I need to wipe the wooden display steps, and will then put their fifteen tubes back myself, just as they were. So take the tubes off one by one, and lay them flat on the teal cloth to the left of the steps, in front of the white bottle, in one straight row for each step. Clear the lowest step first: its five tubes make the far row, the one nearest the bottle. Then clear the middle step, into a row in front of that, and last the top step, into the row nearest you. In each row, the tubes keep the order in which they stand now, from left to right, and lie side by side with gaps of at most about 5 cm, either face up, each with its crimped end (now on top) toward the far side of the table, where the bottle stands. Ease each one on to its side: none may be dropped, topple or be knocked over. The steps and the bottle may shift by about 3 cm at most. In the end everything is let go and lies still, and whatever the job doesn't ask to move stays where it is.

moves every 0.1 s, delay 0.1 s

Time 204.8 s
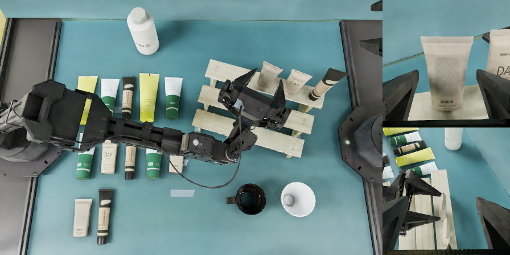C574 R564595314421550535541501591063 L542651321548513587588498452055

L503514507
L502513504
L501512502
L500512502
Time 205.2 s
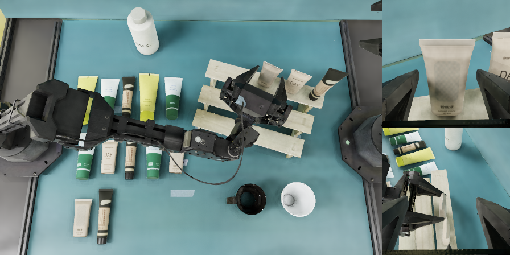C574 R564595314421550535541501591063 L543652323547513587588498452055

L500512502
L500512501
L500510502
L500506501
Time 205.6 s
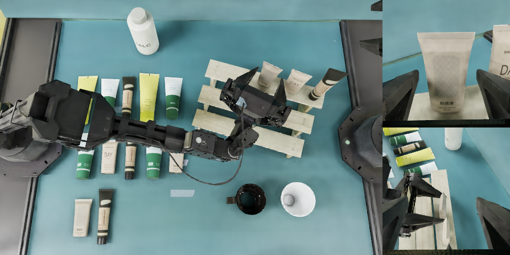C574 R564595314421550535541501591063 L543654323547513587588500452055

L500503501
hold
hold
hold
